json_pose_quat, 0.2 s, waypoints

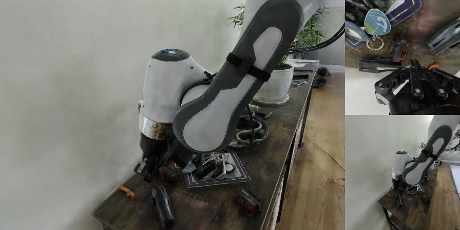R 725 86 25, 29 1 -96, -13 99 -3, 6. Camera 379 434 431, 53 -73 -42, -83 -56 -7
{"arm": {"position": [0.725, 0.086, 0.025], "rotation": [0.146, -0.065, 0.987, -0.006], "gripper": 0.006}}

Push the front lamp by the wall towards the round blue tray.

{"arm": {"position": [0.741, 0.084, 0.019], "rotation": [0.163, -0.072, 0.984, -0.010]}}
